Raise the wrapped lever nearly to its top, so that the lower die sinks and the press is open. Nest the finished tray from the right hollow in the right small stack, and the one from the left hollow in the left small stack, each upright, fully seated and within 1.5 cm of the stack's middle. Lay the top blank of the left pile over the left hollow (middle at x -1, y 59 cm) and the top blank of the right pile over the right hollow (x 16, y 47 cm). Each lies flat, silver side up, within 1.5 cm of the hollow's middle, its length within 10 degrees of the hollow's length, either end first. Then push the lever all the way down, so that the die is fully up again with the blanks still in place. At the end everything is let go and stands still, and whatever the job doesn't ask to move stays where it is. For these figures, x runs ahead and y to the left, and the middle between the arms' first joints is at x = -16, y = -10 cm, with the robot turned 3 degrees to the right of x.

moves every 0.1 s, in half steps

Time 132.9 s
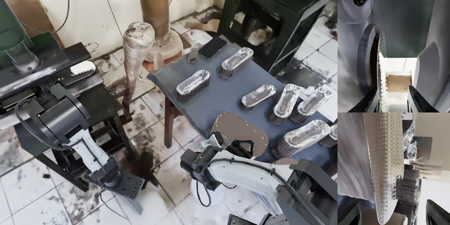C558 R564663321574532560526405519067 L398657387470503595501400503033

R514506497498500494500 L507554489483500487516
R514506497498502494500 L510564486479500482506
R513506495496502495500 L513566483479500482510
R513506495495502493500 L516570481478500480507
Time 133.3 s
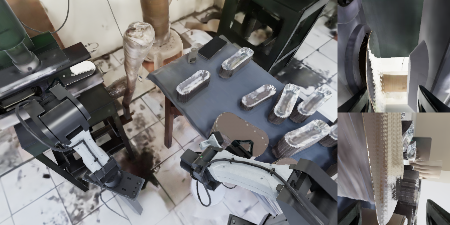C558 R564663321573532560526405519067 L399656387470501595503400502048

R513506495496502495500 L517572477477500479509
R513506495496502495500 L517576477477500479506
R513504495496502495500 L516576475477500479509
R513504495496502495500 L514578475476500477507
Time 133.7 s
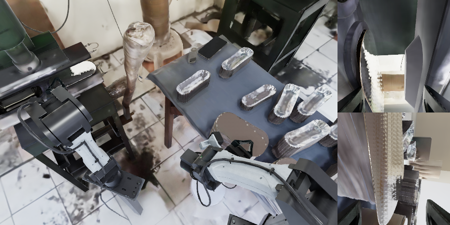C558 R564663321574532560525405519067 L400655385470499595505400501057

R513504495496502495500 L523570464479500478500
R513504495496502495500 L530538455489500487500
R513504495496502495500 L530504461491496493500
R513504495496500495500 L526486473486494492500
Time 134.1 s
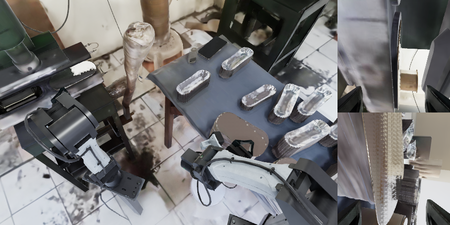C558 R564663321574532559525405519067 L404661378469510594496401509061

R509504495 L522488483479490489500
R505502496 L519512482468486482500
L516530481459482475494
L514536475452478473494
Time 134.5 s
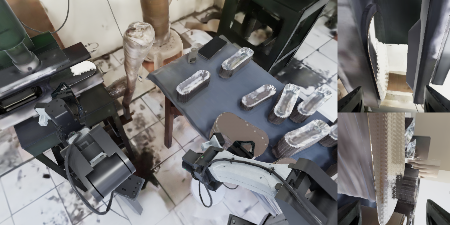C558 R565664320575531559523405521067 L409653377465515592494401514057

L517532472447474473494
L517532466445472471500
L523530458440466469495
L524526449435462469500
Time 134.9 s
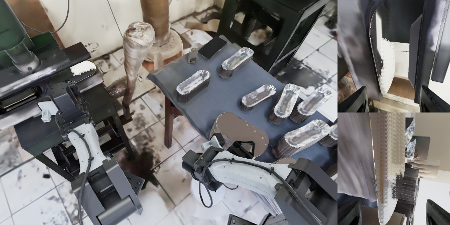C558 R565664320575531559523405521067 L413650376460532586485405529052

L514532452448468474500
L500540453461474482500
L489550459472480489500
L493538470480488492500
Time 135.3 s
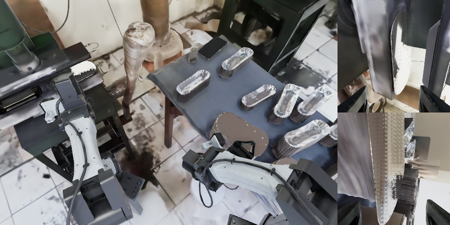C558 R565664320574531559523405521067 L415651373456551574473414543050

L496520482488492496500
L496514489492494496500
L497510491495496498500
L497508492495496498500
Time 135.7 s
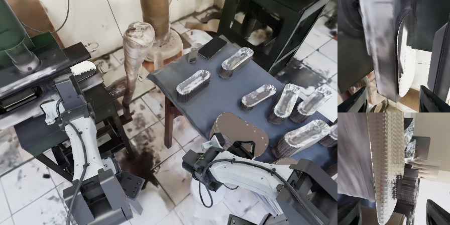C558 R565664320574531559523405521067 L415653372455553572472415545050

L497508492495496498500
L497508492495496498500
L498506494495496498500
L498506494
L496504495
L497500497
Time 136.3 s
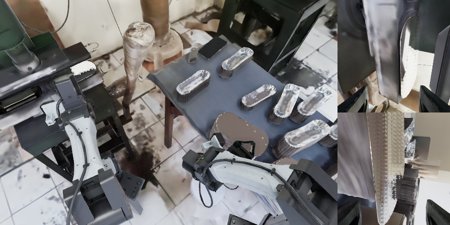C558 R565664320574531559523405521067 L415653371455554571471416546050

hold
hold
R501500502500500500483
R503500503500500500483
R503500503500500500474
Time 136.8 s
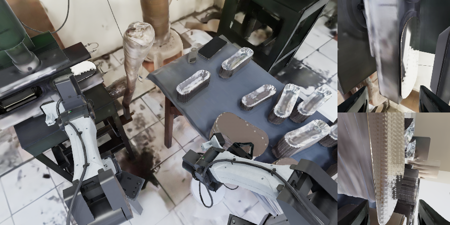C558 R565664320574531559523405521047 L415653371455555570470416546050

R504500505500502500482
R504500505500502500474
R504500505500500500482
R504500505500500500481
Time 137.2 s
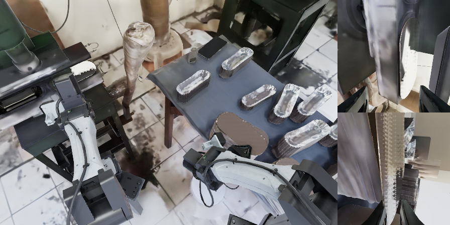C558 R566664320574531559523405521014 L415653371454555570470416546050

R503500503500500500489
hold
hold
hold
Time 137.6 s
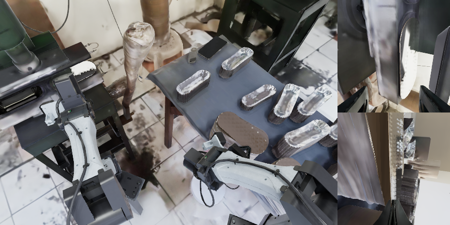C558 R566664321574531559523405521003 L415653371454555570470416546050

hold
R501500502
R500498500
R500490500503500497500
R501482502504500494500
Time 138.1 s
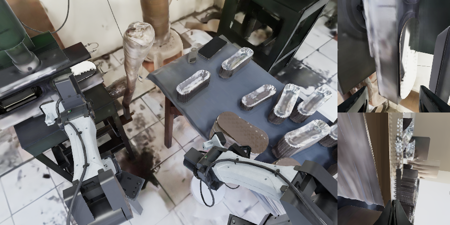C558 R566663321574531559523405521003 L415653371454555570470416546050

R503464501507502491496
R503448503509502490500
R501426502506502493500
R500410500
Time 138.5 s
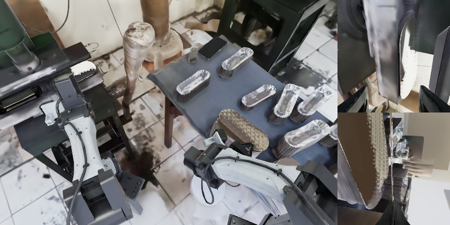C558 R566656321576526560520403517000 L415653371454555570470416546050

R494424513503492497500
R490448525503486497500
R487476535500480494500 L544470499503520501500
R481490546500478494500 L588440497505538502500
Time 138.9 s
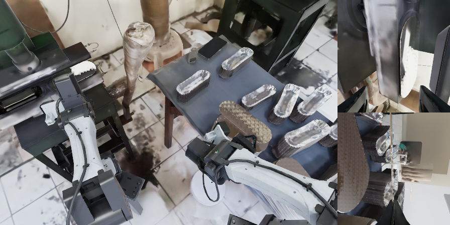C558 R566648324572525565519403516000 L417651371457554572472416547050

R473494553500474496500 L625420481505556502500
R465490560504474499500 L636418465503562503500
R457484569506470500500 L635446444496564501500
R451482580507464502500 L634466431490566502500
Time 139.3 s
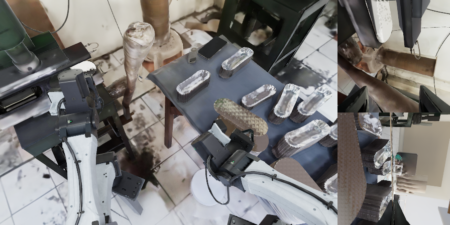C558 R565649330565523572513403519000 L438632366479544588489410542050

R446482586508458505500 L633492440485570501500
R440476592512454508500 L631502451485570501500
R426466612515442512500 L626510455486570503500
R417460627517430513500 L622508455491570503500
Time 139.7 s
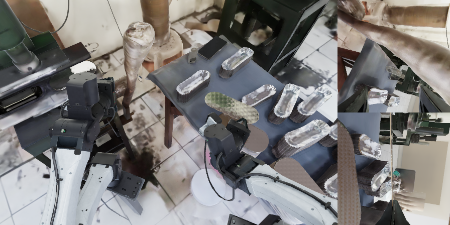C558 R561649339555523580510403521000 L457629360510547588504412547050

R411462629517422511500 L608500447493566505500
R408462619519414510500 L601494444496566506500
R404456604521410509500 L585492452492564514500
R404450591523408511500 L570498464491562521500
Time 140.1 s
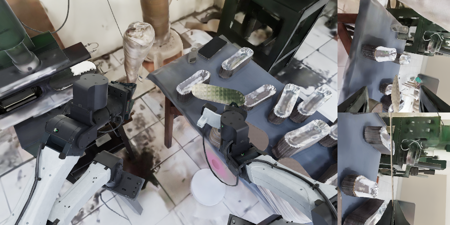C558 R555649357524524594506403524000 L476627351542550576525413543050

R402444577525408510500 L559504476485562529500
R405438565528408511500 L558512479483566534500
R407434549528408511500 L559508474485570533500
R413432534528408511500 L558508472486572531500
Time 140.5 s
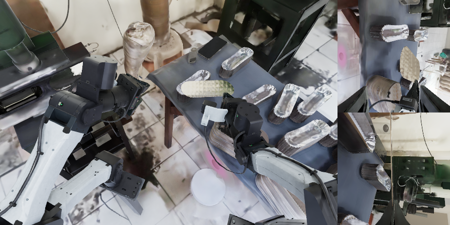C558 R550648365494522597503403522000 L483626351551561561547421540050

R419434517528406511500 L557504468487576524500
R426436502527406509500 L557502468486578520500
R434440484526406507500 L558500468488580515500
R440442469526406507500 L558496466488582509500
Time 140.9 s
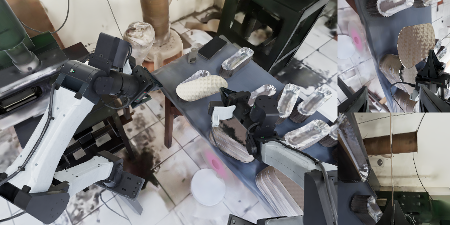C558 R545644367456515589501401517000 L493624350560572534569432523050

R450444450526406507500 L558492468488582502500
R457450437524406506500 L560486467488582496500
R467454423523406504500 L562484471487580488500
R474456413523406504500 L559478470487580481500
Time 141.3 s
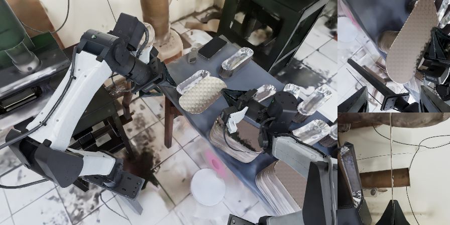C558 R544640362431508572501401512000 L501623350565575509575434504050

R481460407522406502500 L560472471487580475500
R485466401520406503500 L561470475485578471500
R484474423517428500500 L542478470487558475500
R484484444513448500500 L521486465489536481500
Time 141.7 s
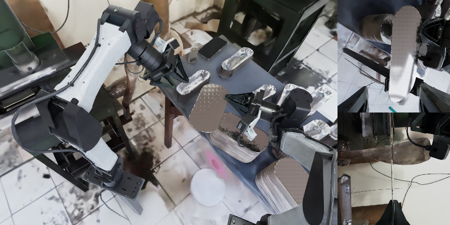C558 R545635352410501544501400504000 L510620353570569483567428482050

R484488463508466499500 L504488460491520486500
R488490479506476500500 L503486467492512490500
R493492488504482500500 L503488473493508492500
R495494491502486499500 L502490476493506492500
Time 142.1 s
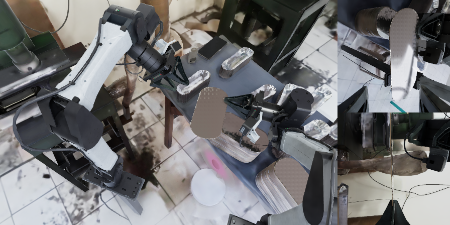C558 R543634348406500535501400501000 L510620350571567478564426478050

R495494493502488499500 L502490478493506492500
R495494493502488499500 L502490478493506492500
R495494493502488499500 L502490478493506494500
R495492493503488501500 L503490480493504494500
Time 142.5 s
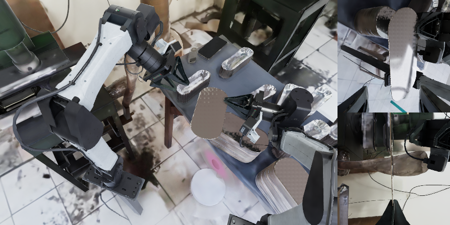C558 R543635348406500535501400502000 L510620350571567478564426478050

R495492493503488501500 L503490480493504494500
R495494493502488499500 L501490480493504494500
R495498493500490500500 L501490480493504494500
R495498493500490500500 L501490480493504494500
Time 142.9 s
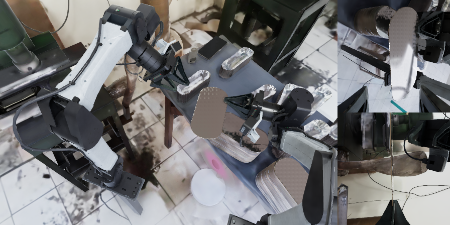C558 R543634348406500535501400501000 L511620350571567478564426478050

R495496493502490499500 L501490480493504494500
R495496493502490499500 L501490480493504494500
R495496493502490499500 L502492482493504494500
R495496493502490499500 L501494487496502495500
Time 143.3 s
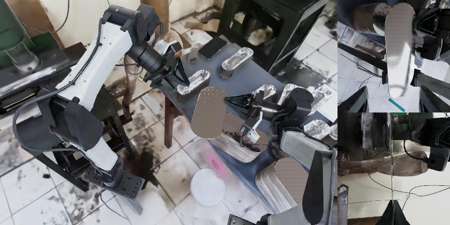C558 R543634348406500534501400501000 L511619349571566476562425479050

R495494493502490499500 L501496491
R495496493502490499500 L500498494
R496496495502492499500 L500500496
R496496495502492499500 L500502496
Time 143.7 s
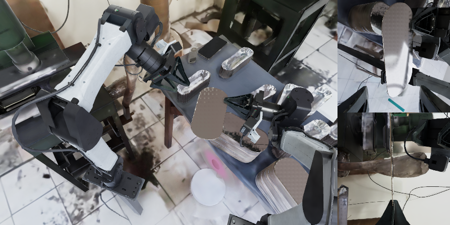C558 R543634348406500534501400501000 L511619348572565476561424478050

R496494495502492499500 L500502496
R496494495503492501500 L500502496
R496494495503492501500 L500502496
R496494495502492499500 L500502496
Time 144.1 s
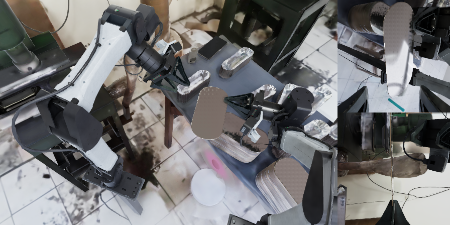C558 R543634348406499533501400500000 L511618348572565475561424478050

R496500495500492500500 L499502496
R496500495498492501500 L499504498
R496498495500492500500
R496498495500492500500 L500504500
R496498495500492500500 L506518493493500481505
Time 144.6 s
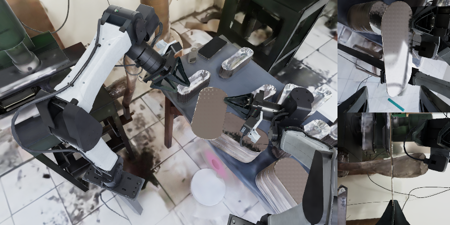C558 R543634348406500533501400501000 L511618348572565475561424478050

R496498495500492500500 L512534485485498461505
R496498495500492500500 L517542483484496444508
R497498497 L525534493488494434506
L530516506494494436506
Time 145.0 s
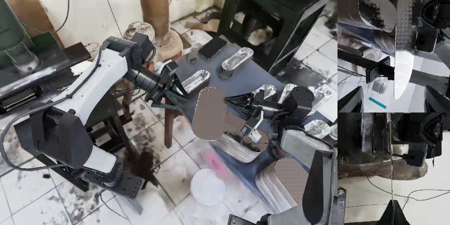C558 R543633347405500531500400500000 L512629341584544469543410491060

R497504499 L528504511497494439500
R498504501 L525496516498494448505
R498504501 L520496514497494452500
R499504503 L520490514500496460500
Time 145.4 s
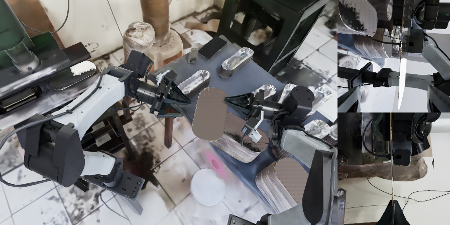C558 R543633347405500530500400500000 L514634339593522471522402498066

R499504503 L520486514501498468500
R499504503 L521478516503498473500
R501504502 L520480514504498477500
R501504502 L519484510505498479500
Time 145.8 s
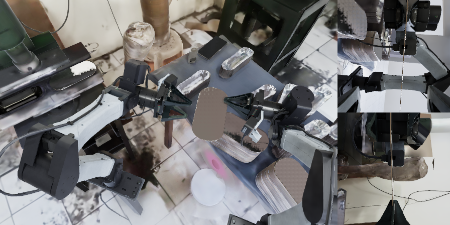C558 R543633347405500530500400500000 L516635339595510472511401502066

L518482508505498479500
L528478507506498483496
L536476504508498486500
L529476510509496490500
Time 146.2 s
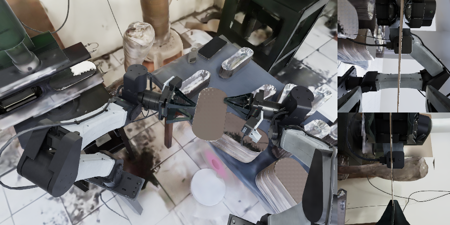C558 R543634347405500530501400500000 L520634337595504468505400502062

L517486517507490495500
L508492521505488496500
L506498521504490499500
L505498519504490499500
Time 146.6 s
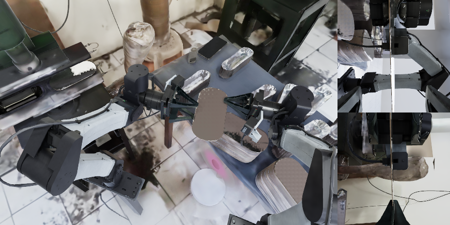C558 R543634347405500530501400500000 L521633337595503468503400500062

L504500518504492499500
L506500517504492499500
L506500517504492499500
L504500518504492499500
L505500519504490499500
L504500518504490499500
L504500518504492499500
L504500518504492499500
L506500517504492499500
L506500517504492499500
L504500518504492499500
L504500518504492499500
L504498518504492499500
L506500517504492499500
L506500517504492499500
L504498518504492499500
L504500518504492499500
L504500518504492499500
L504500518504492499500
L506500517504492499500
L506500517504492499500
L504498516504492499500
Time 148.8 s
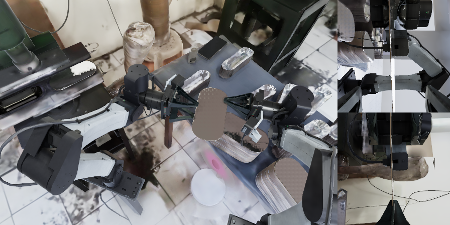C558 R543634347405500530501400501000 L521633338595503469503400500062

L503498514502494499500
L505498513502494499500
L505498513502494499500
L506502511503494503460
L510504509505494507460
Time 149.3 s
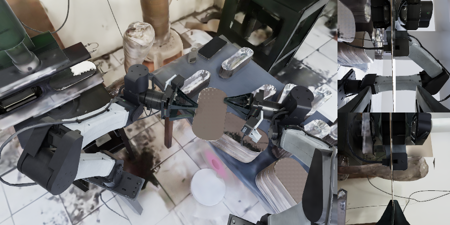C558 R543634347405500530501400501000 L521633338595504470504400501033

L508502510507494506460
L506496511508494504476
L503496509507494502490
L503500509504494500500
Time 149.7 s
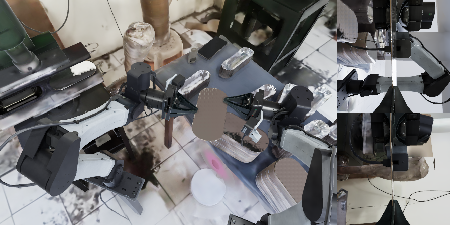C558 R543634347405500530501400501000 L522633338595506470506400500000

L503500509504494500500
L503500509504494500500
L503500509504494500500
L503500509504494500500
R499498498500502500530 L503500509504494500500
R499498498500502500530 L503500509504494500500
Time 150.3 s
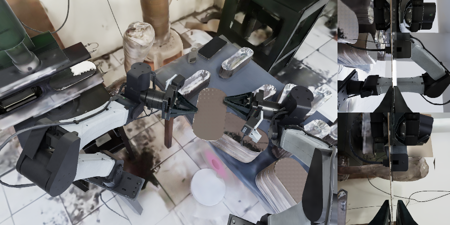C558 R543634347404500530501400501019 L522634338596507471507400499000

R499498498500500500520 L503498509504496499500
L502496506
L501496504
L501496504
L501496502
L501496502
R521498492 L501496502
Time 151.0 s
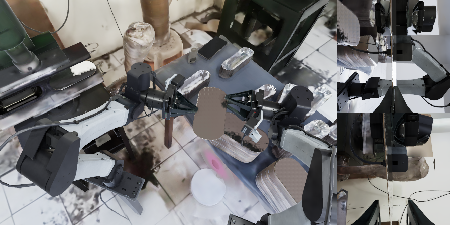C558 R543634347405500530501400501030 L522634339596507473507400499000

R539498485 L501496502
R553498489499510498507 L492498512503478501500
R553496493497516497507 L480500522502458506500
R545496500492526495506 L468504529499440509500
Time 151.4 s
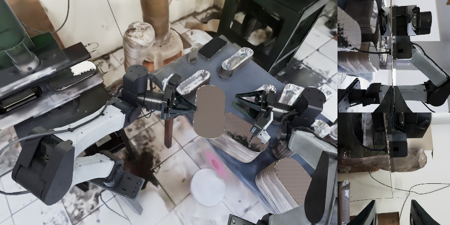C558 R551633347407500536501400503036 L520633339598508483507400495000

R544498509489534493500 L464508535496432512500
R547500523484546491505 L455524546488426513500
R552508530479556491500 L449536553484424514500
R557508532478562491500 L439546554481422511500
